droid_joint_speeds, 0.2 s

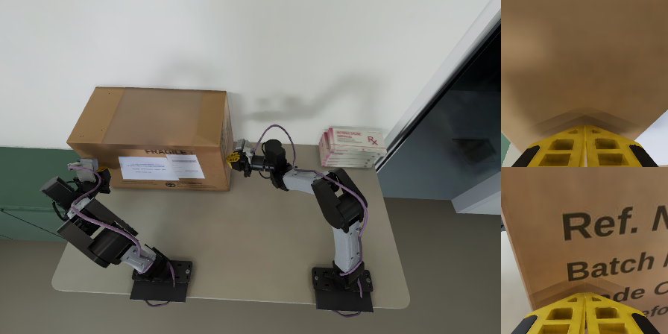R joints 36 118 69 40 -44 -7, 367 102 184, 16 98 -12, 99 -16 0, 0. L joints 58 86 42 13 55 26, 307 548 178, 95 -2 -30, -2 -100 0, 0. Camera -128 6 938, 53 2 -85, 4 -100 1

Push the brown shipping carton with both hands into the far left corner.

[0.00, 0.01, 0.02, -0.04, 0.06, 0.00, 1.00, -0.03, 0.16, 0.06, 0.13, -0.03, -0.04, 1.00]
